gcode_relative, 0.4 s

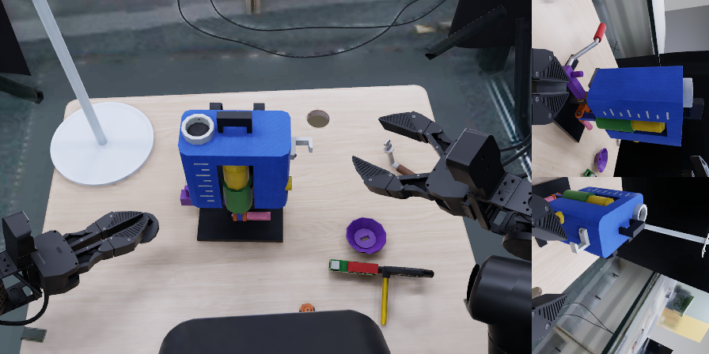R 461 -177 285, 70 60 -40, 72 -62 33, 64. L 442 192 109, 56 -78 -28, -81 -59 0, 12. Camera 19 0 906, 54 -3 -84, -5 -100 0

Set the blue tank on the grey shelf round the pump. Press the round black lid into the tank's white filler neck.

T1 G91 G1 X-23.5 Y-26.6 Z-31.2 A8.8 B10.8 C-4.1 S65.7
T2 G91 G1 X0.0 Y0.0 Z0.0 A0.0 B0.0 C0.0 S0.0
